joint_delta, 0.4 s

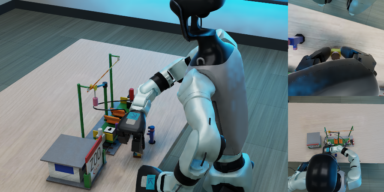R joints -60 -19 72 31 -49 -35 -5, 188 53 26, -18 -3 -98, -27 96 2, 20, tips -10 69 125, -10 95 123, -47 42 56. L joints 43 69 -19 -8 -2 -32 32, 60 184 59, -6 -82 -57, 100 -7 -1, 0, tips 8 76 122, 7 83 124, 46 40 54. Camera -291 1056 861, 37 -79 -50, -91 -42 0

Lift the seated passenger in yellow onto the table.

R500500499500500500502519t499495501i499504501 Lt500501500i500500500m500500500
